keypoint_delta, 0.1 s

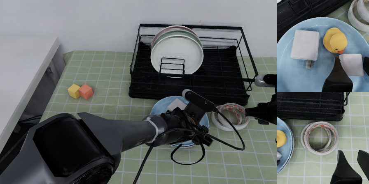R 327 512 357, 2 86 51, 100 1 -5, 29. L 140 576 360, 35 81 48, 75 7 -66, 44. Camera 615, -3 75 66, 100 4 0

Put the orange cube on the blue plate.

R500500500496500500505500499 L500489500501503496494501502
